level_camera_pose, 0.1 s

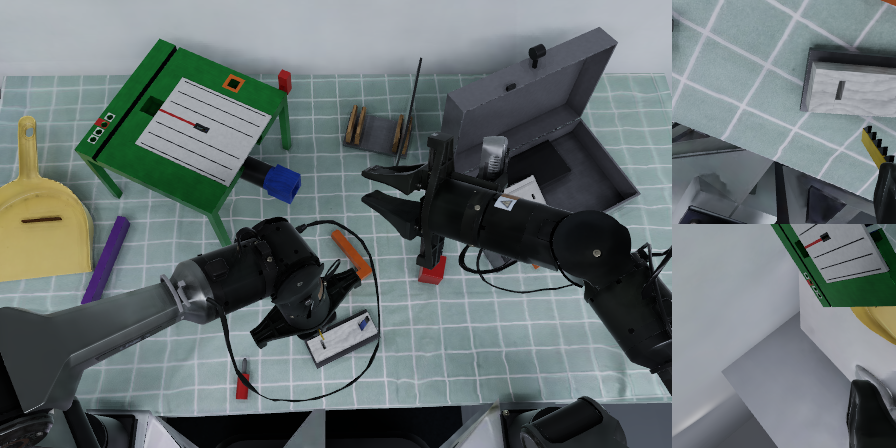R 60 528 256, -79 40 47, 2 78 -62, 24. L -6 712 142, 14 99 -9, 84 -7 53, 2. Camera 847, 3 93 37, 100 -3 0
R515632314421540547502578438024 L499678286514599491584493553002

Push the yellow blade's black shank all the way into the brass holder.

R515632312420539545501577436022 L496665291550587493568466565000
